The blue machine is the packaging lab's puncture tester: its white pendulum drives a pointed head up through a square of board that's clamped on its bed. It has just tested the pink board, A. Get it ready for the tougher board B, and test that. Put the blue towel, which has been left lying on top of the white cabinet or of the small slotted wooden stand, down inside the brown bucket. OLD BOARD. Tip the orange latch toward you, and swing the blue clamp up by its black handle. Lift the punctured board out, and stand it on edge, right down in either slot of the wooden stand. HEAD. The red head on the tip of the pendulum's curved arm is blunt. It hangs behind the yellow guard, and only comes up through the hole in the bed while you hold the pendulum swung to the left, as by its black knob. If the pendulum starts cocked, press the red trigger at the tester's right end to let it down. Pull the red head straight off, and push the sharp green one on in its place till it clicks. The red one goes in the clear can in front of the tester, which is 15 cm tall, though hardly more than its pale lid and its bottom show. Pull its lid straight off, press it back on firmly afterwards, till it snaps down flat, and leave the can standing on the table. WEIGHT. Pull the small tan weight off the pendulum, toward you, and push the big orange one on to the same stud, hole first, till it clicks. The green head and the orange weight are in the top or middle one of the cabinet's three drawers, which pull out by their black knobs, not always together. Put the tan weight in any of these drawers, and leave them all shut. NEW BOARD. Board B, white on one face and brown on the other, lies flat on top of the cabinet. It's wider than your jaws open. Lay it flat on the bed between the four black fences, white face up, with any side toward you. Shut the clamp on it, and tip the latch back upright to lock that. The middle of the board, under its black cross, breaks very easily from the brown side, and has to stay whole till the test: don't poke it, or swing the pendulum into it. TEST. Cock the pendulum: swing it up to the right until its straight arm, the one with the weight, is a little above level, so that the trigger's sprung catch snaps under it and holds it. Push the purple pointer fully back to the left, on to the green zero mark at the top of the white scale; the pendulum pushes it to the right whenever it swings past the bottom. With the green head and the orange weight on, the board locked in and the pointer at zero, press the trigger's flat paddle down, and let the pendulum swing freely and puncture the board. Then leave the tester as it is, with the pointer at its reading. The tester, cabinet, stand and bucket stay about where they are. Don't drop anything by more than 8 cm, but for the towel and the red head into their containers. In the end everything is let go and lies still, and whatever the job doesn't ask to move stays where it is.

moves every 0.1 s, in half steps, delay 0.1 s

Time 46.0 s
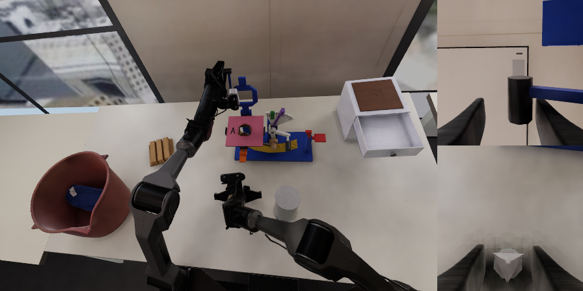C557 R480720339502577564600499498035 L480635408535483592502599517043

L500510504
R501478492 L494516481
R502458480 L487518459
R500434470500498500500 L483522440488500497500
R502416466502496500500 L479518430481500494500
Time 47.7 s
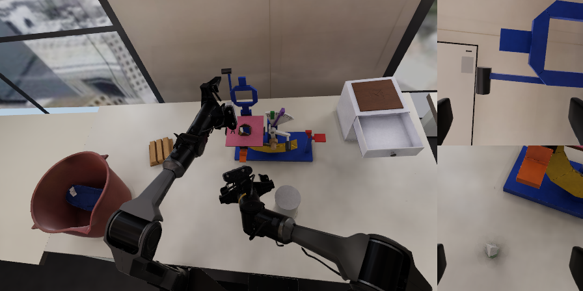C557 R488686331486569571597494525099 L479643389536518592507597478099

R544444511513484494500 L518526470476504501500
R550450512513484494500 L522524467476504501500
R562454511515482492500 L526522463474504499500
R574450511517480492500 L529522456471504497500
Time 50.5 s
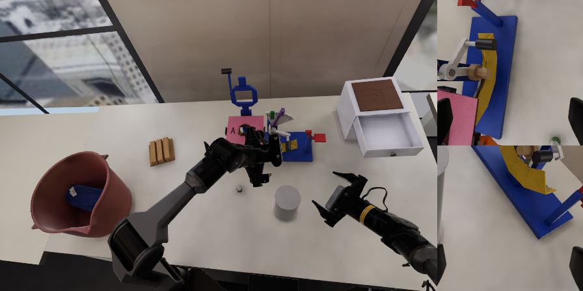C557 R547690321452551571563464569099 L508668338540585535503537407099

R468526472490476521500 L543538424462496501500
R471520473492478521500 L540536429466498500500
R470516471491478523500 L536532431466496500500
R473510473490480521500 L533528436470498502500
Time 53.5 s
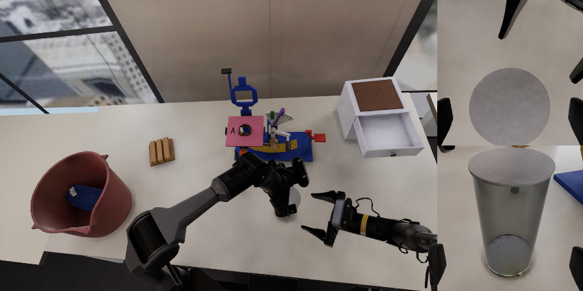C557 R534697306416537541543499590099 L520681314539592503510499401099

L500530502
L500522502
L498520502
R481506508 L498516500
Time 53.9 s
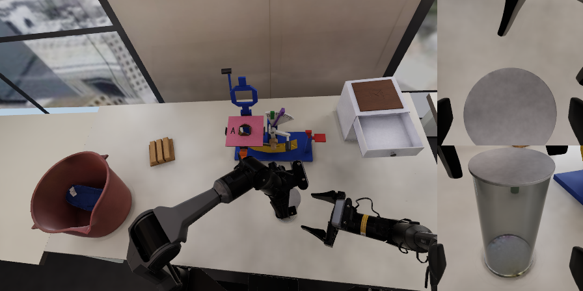C557 R534697306416537541543499590099 L521686314539592503510499401099

R462512517502500500500 L498512500
R447518525 L498508500502502500460
R449522532 L498508500502502500460
R460518533 L496508500502502500460
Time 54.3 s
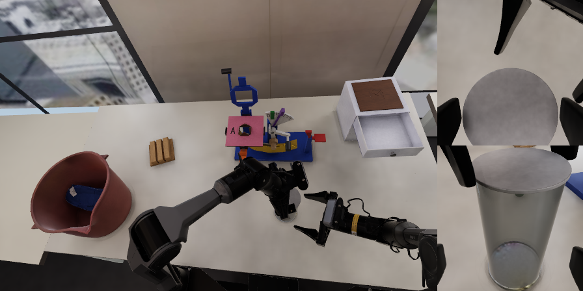C557 R528699308416536540543501590099 L521686314540592504510499401080

R467514530 L496508500502502500460
R471512526 L496508500500502502460
R474510521 L496508500500502502460
R482506518 L496506500
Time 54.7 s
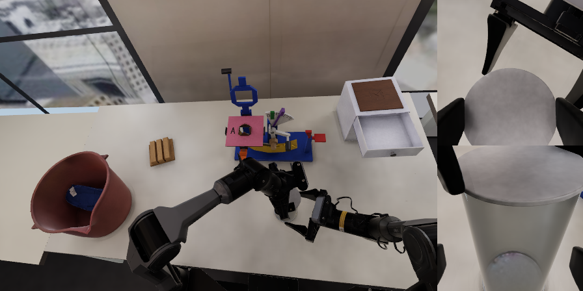C557 R522702311416537540544501590099 L521686314540592504509500400075

R484504516 L498506500
R484506516504500500500 L498506500
R484506516 L498506500
R484504514 L498506500
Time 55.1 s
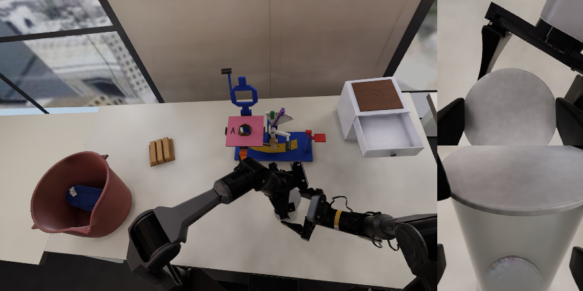C557 R520704312416537541544501590099 L521686314540592504509500400075

R484498514 L498506500
R485496512 L498506500
R487496512 L498504500
R489496511 L498504500
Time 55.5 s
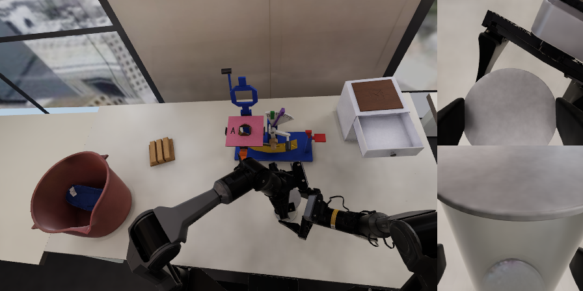C557 R518705313416537541544501590099 L521686314540592504509500400075

R491494509 L498504500
R493494509504498500460 L498504500
R495494507504498500460 L498504500
R495494507504498500460 L498504500
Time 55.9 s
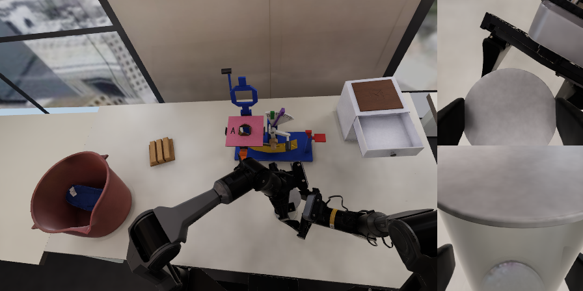C557 R518705314416537541544501590085 L521686314540592504509500400075

R492496501504496500460 L498504500
R492496501504496500460 L498504500
R492496501504496500460
R494496501
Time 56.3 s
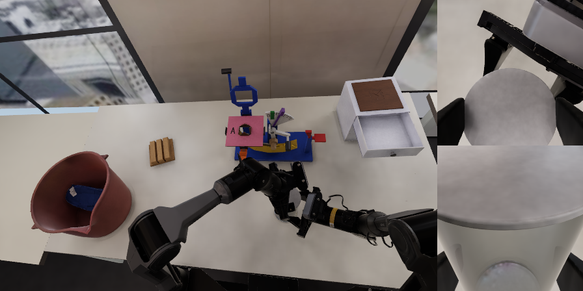C557 R518705315417537542545500589071 L521686314540591504509500400075

R494496501
R494496499
R496496498
R496496498
R496496498
R496496498
R496496498
R496496498
R496496498
R496496498
R496496498
R496496498
R500506496500498496490 L502494502502498498490
R503516494497498492490 L507486505502498496490
R501516494497498494490 L507486505497498494490
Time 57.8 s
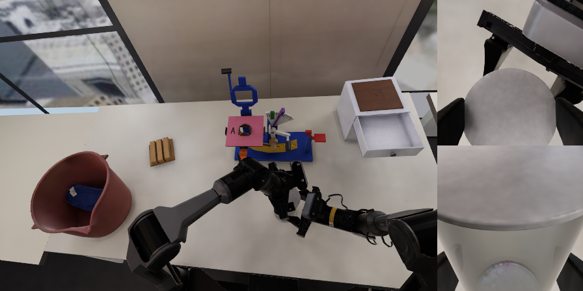C557 R518705315417537542545500589071 L521686314540592504509500400075

R503514494497500494490 L506486503495498495490
R503514492497500494490 L508486501493500495490
R503514492497500494490 L510486501491498495490
R503514492497500494490 L510486499489498495490
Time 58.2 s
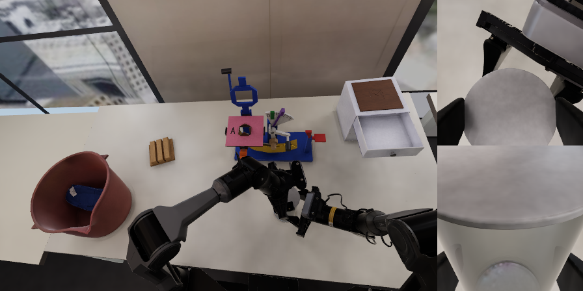C557 R517705315417537541545500589071 L520686314540591502508499400075

R505514491499498494490 L510486499489498493490
R505514491499498494490 L510486499491498495490
R505514491499498494490 L510486499495498495490
R505512491499498494490 L512482497
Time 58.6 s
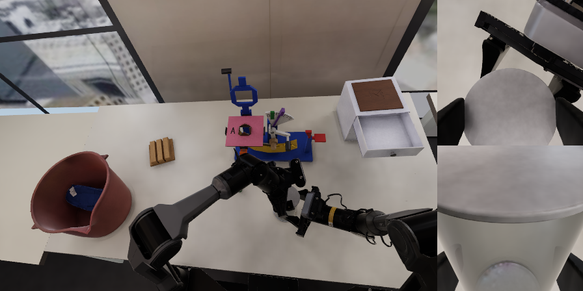C557 R517705315417537542545500589071 L520686314541591499508495400075

R505512493 L512478497500498496490
R503512494 L510472497502498496490
R503512494 L506468501503496496490
R503510494 L500462504504496498490
R503510494 L497456504506496497490
R505510493 L493452507506498497490
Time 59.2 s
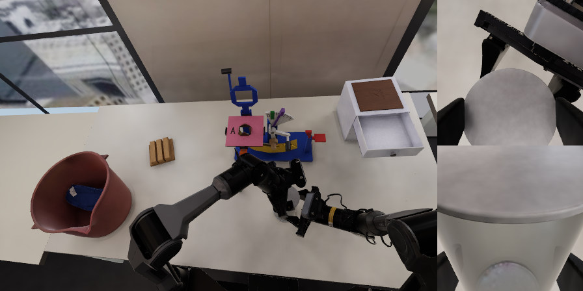C557 R517705315417537542545500590071 L520686314540592499508496400075

R505512493 L493448507508498497490
R505510495 L491444507508498497490
R504508498 L489440509508496497490
R506508499 L487438512509496495490
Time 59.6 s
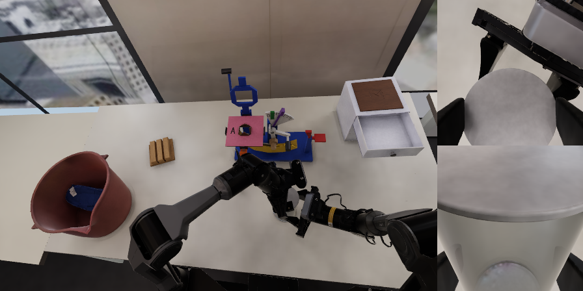C557 R517704315417537541543497590071 L519685314538593499507496400075

R506508499494504499490 L488436514509496495490
R508510499492506501490 L492438517509496493490
R508508501490506501490 L492448517509496493490
R508508501492506501490 L497456510507496493490
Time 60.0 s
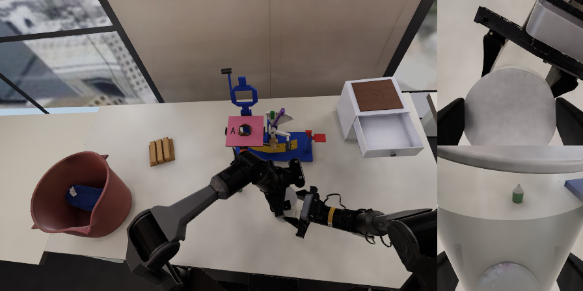C557 R516704314416537540542495591071 L517683314536593500507497400075

R506508501492506501490 L499458510507496493490
R504506500494504501490 L501458508505496493490
R504506500494504501490 L503462506505496491490
R504506500 L504472502503496494490
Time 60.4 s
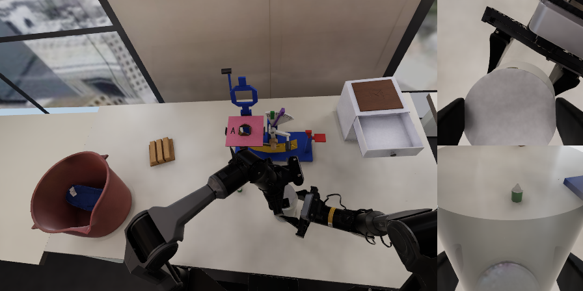C557 R517705315417537541543498590071 L517680315537593502508499400075

R502504500 L504484500
R502504500 L504494500
R502504500
R502504500
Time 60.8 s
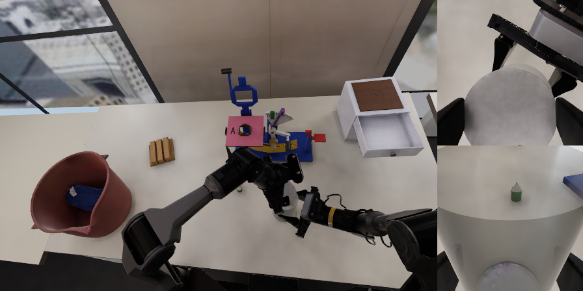C557 R517705315417537541544499590071 L517678315539592503509500400075

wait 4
R500496502502500500490 L479506511498492498490
R498490502504498502490 L458512519496486498490
R496488502 L436522524494478499490
R497486504504500503490 L426530523492474499490
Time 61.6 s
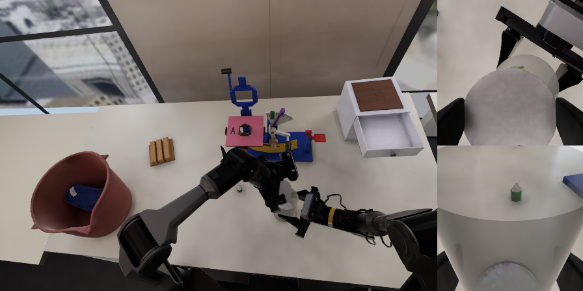C557 R517705315417537541544499590071 L513678318539592505514500401075

R497484504505500505490 L426532521492472497490
R497486504504498503530 L426534519494472497490
R497486504504498503530 L426534519494472497490
R495482505507498505523 L426536519496474497490
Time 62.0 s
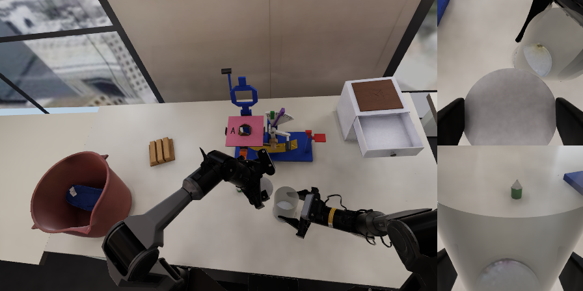C557 R518707313418541540544500590086 L500682322538592509531496405075

R488458518514500512505 L426538519498476498490
R485448524516500516500 L428542521498476498490
R487452522514500514500 L428544521500476500490
R488458520514500512500 L430544524500476500490
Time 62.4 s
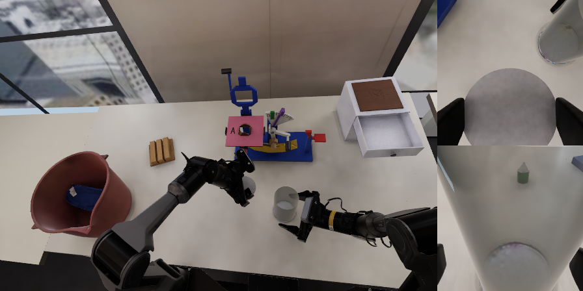C557 R518709312418542538543501590099 L487688326537592514545495411075

R493472513509500509500 L431546528502478502490
R497486508505502505500 L433546532502480502490
R500494504 L434548534502478504490
R500498502 L436550534502478504490
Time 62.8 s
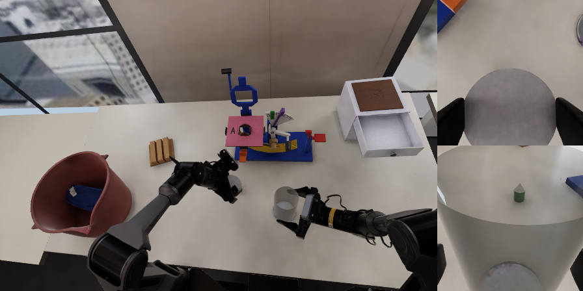C557 R517704314416536540543499590099 L475694331534592521557498418075

L436554534500478504490
L434562534498476502490
L433564532498474502490
L435564530496474500490
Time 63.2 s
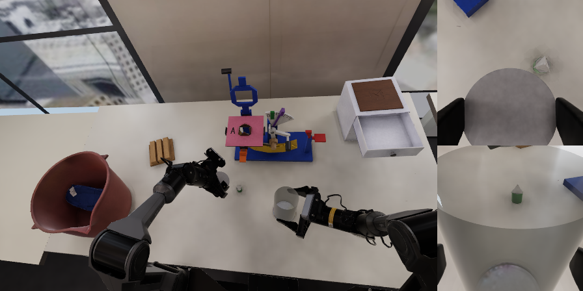C557 R517704314416536541543499590099 L464700338529592528568501427075

L437568526496472500490
L438572522496472498490
L451562512496476498490
R523492489 L468562502496484498490
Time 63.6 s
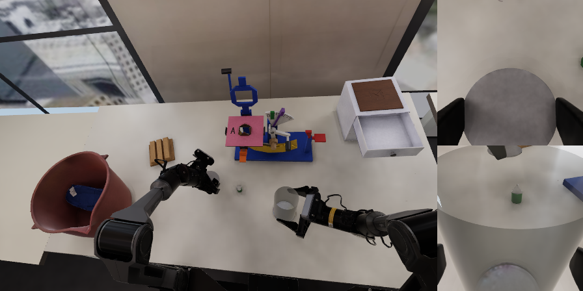C557 R517704314416536541543498590099 L454708344524591532579501438075

R546484480 L481566496494490499490
R565478468496500498500 L489564493494496501490
R572476459494500499500 L493558491494498501490
R570478459494500499500 L497548490
